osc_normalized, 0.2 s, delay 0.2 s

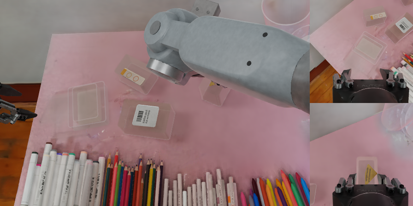R 544 -110 57, 24 -10 -96, -41 -91 0, 50. L 444 281 143, 24 -26 -94, -70 -71 2, 70. Camera 145 -205 871, 37 25 -89, 10 -97 -23

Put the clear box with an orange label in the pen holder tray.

[0.009, 0.023, 0.086, 0.191, -0.045, 0.042, 0.21, 0.010, -0.075, 0.014, -0.106, 0.057, 0.044, -0.36]
